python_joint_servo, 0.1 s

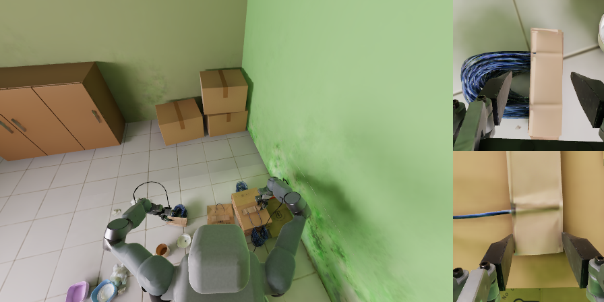R joints 19 56 -104 47 39 15 -60, 514 -325 188, -16 21 -96, 97 23 -11, 47. L joints -3 -36 82 -52 -30 -30 46, 473 356 155, 7 -52 -85, -98 10 -14, 58. Camera -73 -1 1545, 66 -4 -75, -4 -100 3
right.servo_j([0.336, 0.976, -1.813, 0.824, 0.688, 0.266, -1.039])
right.gripper.move(0.047)
left.servo_j([-0.054, -0.633, 1.433, -0.909, -0.528, -0.523, 0.807])
left.gripper.move(0.058)

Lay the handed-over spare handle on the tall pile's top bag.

right.servo_j([0.316, 0.982, -1.811, 0.794, 0.690, 0.284, -1.035])
right.gripper.move(0.037)
left.servo_j([-0.028, -0.634, 1.397, -0.883, -0.508, -0.540, 0.819])
left.gripper.move(0.059)
